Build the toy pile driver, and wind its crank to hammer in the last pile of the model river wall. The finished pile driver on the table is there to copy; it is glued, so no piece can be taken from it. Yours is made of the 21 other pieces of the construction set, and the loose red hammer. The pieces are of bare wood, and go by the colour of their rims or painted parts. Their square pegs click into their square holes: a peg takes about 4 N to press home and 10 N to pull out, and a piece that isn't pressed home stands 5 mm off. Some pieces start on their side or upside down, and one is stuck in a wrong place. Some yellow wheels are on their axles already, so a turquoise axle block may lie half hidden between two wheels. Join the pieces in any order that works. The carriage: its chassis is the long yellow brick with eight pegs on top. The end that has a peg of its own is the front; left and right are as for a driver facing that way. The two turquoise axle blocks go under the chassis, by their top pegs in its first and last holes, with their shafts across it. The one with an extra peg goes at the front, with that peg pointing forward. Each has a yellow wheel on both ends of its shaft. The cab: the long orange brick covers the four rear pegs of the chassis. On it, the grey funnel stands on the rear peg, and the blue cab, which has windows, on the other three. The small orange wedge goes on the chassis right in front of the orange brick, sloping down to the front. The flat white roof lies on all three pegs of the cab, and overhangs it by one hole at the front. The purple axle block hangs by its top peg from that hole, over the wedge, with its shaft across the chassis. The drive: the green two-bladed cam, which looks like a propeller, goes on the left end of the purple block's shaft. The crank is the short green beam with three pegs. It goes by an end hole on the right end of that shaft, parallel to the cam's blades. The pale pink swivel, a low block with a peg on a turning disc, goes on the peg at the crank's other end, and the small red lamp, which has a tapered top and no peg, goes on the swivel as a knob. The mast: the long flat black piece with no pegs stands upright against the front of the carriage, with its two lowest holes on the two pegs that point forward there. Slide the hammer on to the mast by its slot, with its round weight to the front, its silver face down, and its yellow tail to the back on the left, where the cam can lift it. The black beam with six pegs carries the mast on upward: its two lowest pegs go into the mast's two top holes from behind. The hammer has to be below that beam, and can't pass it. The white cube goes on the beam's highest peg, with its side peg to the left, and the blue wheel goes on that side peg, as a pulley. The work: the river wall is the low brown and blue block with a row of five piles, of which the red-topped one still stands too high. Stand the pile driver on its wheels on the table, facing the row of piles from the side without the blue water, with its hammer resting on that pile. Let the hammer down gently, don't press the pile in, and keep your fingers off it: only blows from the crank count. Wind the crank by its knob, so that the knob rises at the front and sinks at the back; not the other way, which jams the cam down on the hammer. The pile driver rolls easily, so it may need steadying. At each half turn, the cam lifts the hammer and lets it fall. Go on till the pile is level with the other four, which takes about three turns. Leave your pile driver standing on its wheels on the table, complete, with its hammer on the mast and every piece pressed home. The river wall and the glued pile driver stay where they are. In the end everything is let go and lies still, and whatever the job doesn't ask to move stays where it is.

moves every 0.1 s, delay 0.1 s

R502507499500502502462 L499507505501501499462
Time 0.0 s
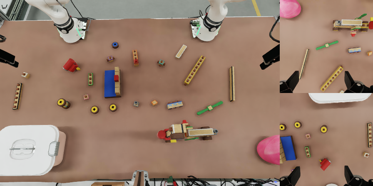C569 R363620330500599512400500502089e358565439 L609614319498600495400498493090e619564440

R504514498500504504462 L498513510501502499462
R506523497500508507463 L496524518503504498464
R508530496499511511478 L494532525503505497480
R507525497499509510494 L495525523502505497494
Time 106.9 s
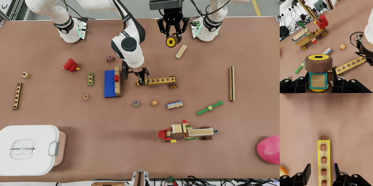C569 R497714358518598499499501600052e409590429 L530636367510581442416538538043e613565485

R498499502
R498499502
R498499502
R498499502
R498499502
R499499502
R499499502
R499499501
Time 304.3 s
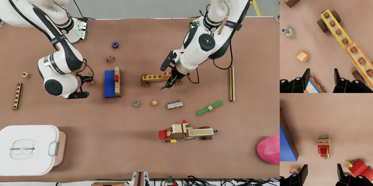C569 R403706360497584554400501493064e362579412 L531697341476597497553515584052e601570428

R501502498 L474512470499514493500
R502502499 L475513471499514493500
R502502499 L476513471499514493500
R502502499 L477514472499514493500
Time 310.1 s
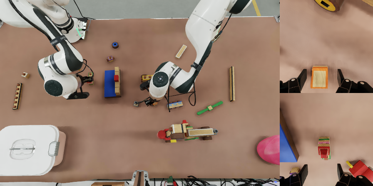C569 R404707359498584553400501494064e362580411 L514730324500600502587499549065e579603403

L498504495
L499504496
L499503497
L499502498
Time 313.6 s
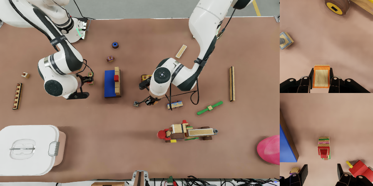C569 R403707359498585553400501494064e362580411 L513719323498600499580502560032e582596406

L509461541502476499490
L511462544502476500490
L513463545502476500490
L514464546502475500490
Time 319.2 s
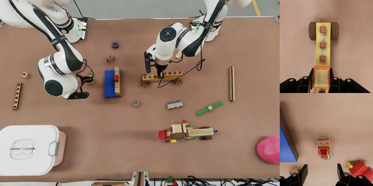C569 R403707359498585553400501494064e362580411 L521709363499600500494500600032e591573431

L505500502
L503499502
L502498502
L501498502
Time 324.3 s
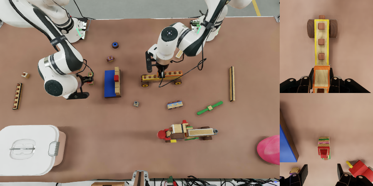C569 R403707359498585553400501494064e362580411 L522709364499600500495500600032e591573431

L498506498
L498506498
L498506498
L497506498
L497506498
L497505497
L497505497
L497505497
L497505497
L497505498
L498504498
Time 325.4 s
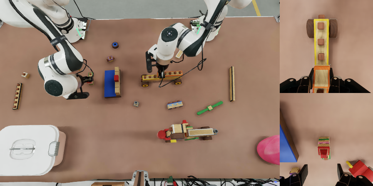C569 R403707359498585553400501494064e362580411 L522710364499600499495501600032e591573431

L499503499
L499503499
L500503499
L500503500
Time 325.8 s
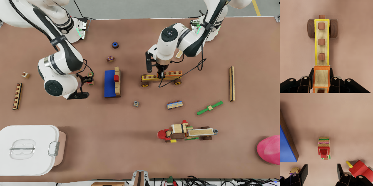C569 R403707359498585553400501494064e362580411 L522711363498600499495501600032e591573430

hold
L498498500
L498497500
L500497500
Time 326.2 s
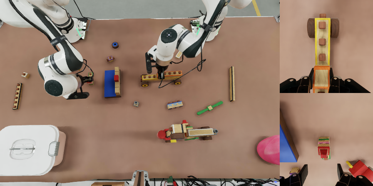C569 R403707359498585553400501494064e362580411 L522711363499600499495501600032e590573430

L501498500
L501498500
L501498500
L501498500
L501498500
L501498500
L502502502501501498490
L503507503502501497490
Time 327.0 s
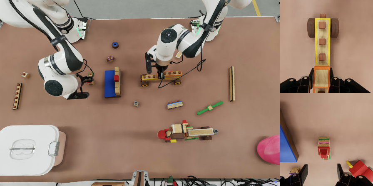C569 R403707359498585553400501494064e362580411 L522711363499600500495500600032e590573430

L504510504502501497490
L504513504502501498490
L503513504
L503512504
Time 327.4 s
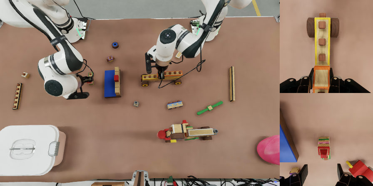C569 R403707359498585553400501494064e362580411 L523712364501600501495499600032e590574429

L503511504
L502510504
L502509504
L499504501500501500490
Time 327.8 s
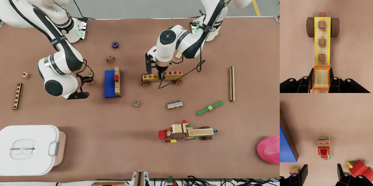C569 R403707359498585553400501494064e362580411 L523713364501600501495499600032e590574429

L496498498499500501490
L496498498
L496498498
L496498498
L496498498
L496498498
L496498498
L497498498
L497498498
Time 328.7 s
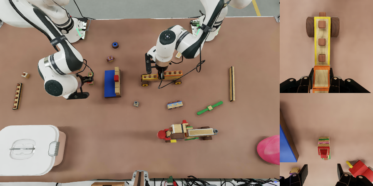C569 R403707359498585553400501494064e362580411 L522713364501600501495499600032e590574429

L498498498
L499498498
L499498498
L500498498
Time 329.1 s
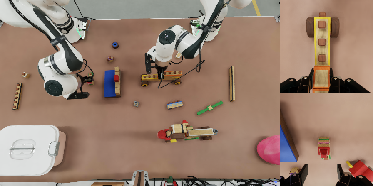C569 R403707359498585553400501494064e362580411 L522713364500600501495499600032e590574429

L500498499
L500498499
L501498499
L501498499
L501498499
L501498499
L501498499
L500498500
L500499500
L500499501500500500533
L500499501500500500533
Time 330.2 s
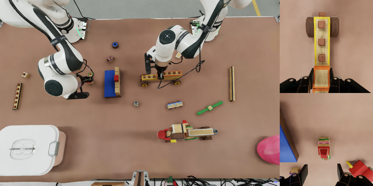C569 R403707359498585553400501494064e362580411 L522712363500600500495500600032e590574429

L500499501500500500533
L501500501500500500524
L502501503500500500512
L503502503
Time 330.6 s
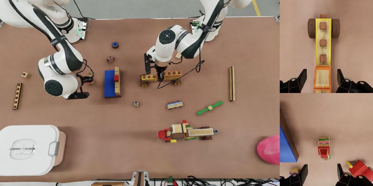C569 R403707359498585553400501494064e362580411 L521712363500600500495500600064e590574429

L503502503
L503502503
L502502503
L502501502
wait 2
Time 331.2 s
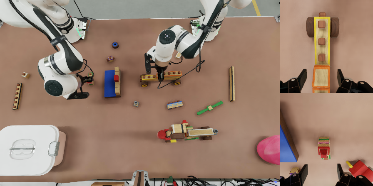C569 R403707359498585553400501494064e362580411 L522713363500600500495500600065e590574429

hold
hold
hold
hold
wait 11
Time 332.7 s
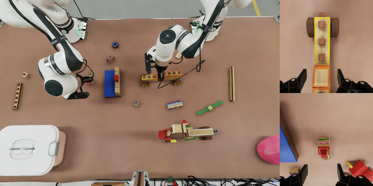C569 R403707359498585553400501494064e362580411 L522712363500600500495500600065e590574429

L500492501
L500484500
L500476501
L501471502501499499500
L502473501501495499500
L502478500501491499500
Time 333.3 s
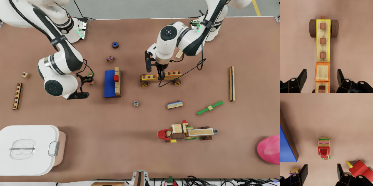C569 R403707359498585553400501494064e362580411 L522705363499600499494501600065e592572432

L503483496501485499526
L505487493501482499526
L507491488502478499524
L508492484502476499512
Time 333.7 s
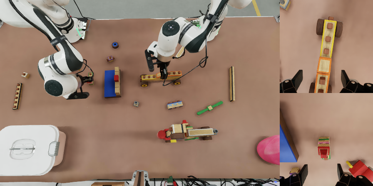C569 R403707359498585553400501494064e362580411 L523701362499600499479501598084e595570434

L509495480502475500500
L509496478502474500500
L509499477502474500500
L509501476502474500500
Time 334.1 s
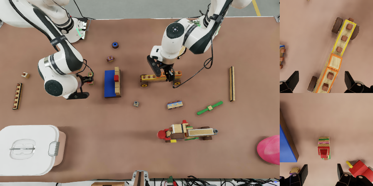C569 R403707359498585553400501494064e362580411 L528699357500600498455502589090e596570433

L508503474502474501500
L508506473503473501500
L508509471503473501500
L507512470503473501500
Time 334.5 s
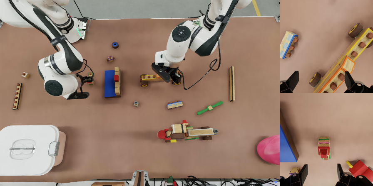C569 R403707359498585553400501494064e362580411 L533698350500600497433503574090e597570432

L505514469504473501500
L504516469504473501500
L504517469504473501500
L504517469503473501500
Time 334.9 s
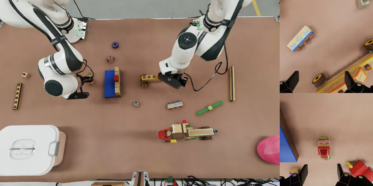C569 R403707359498585553400501494064e362580411 L538699343501600497415502553090e596572430

L503518470503473502500
L503518470503473502500
L503519471503473502500
L502520471503473502500
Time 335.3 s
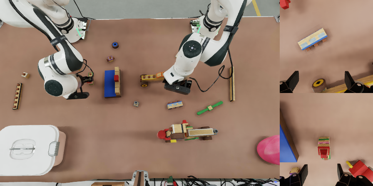C569 R403707359498585553400501494064e362580411 L543701336501600497404502527090e594574426

L501523473503473502500
L500524475503473502500
L497526479503476501500
L495526482502478501500
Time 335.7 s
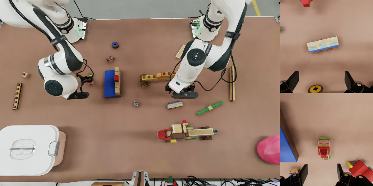C569 R403707359498585553400501494064e362580411 L547705329501600498400501497090e592577422

L492527485502483502500
L491526488502487502500
L490522489501492502500
L490520490501495502500
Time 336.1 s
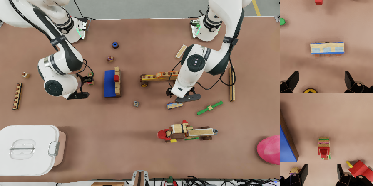C569 R403707359498585553400501494064e362580411 L548710328502600499401502484090e590579419

L490519491501497502500
L490519491
L490520491
L490520491
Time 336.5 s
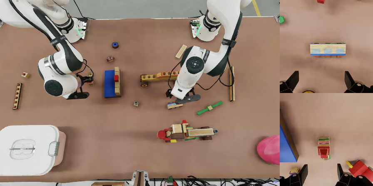C569 R403707359498585553400501494064e362580411 L548712328502600499402502481090e589580418

L490518491
L489515491
L489513491
L489511492
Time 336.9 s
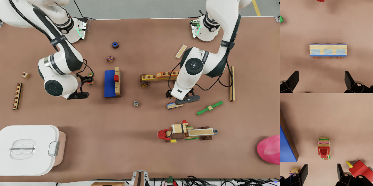C569 R403707359498585553400501494064e362580411 L548714328502600499402502481090e589581418

L489511492
L490511492
L491511493
L494509495
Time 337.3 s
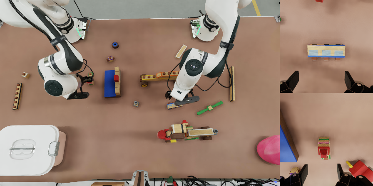C569 R403707359498585553400501494064e362580411 L546715327501600500402501479090e588582417

L496505497
L498501499
L499497501
L500496502
